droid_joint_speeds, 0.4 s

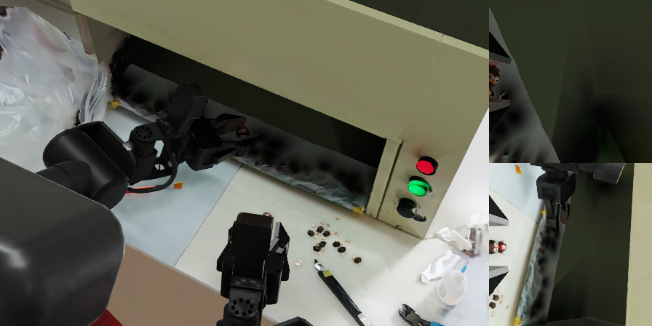R joints -6 -31 52 -114 -36 19 -38, 410 -18 107, 85 30 -43, 33 -94 0, 42. L joints -28 16 -35 -48 22 -5 -14, 608 115 28, 79 -48 -37, -52 -85 0, 37. Camera 6 -209 956, 49 26 -83, 47 -88 0

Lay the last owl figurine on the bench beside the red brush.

[0.01, -0.02, 0.00, -0.04, 0.00, 0.01, -0.01, 0.60, -0.04, 0.05, -0.14, 0.01, 0.13, -0.03, 0.05, 1.00]
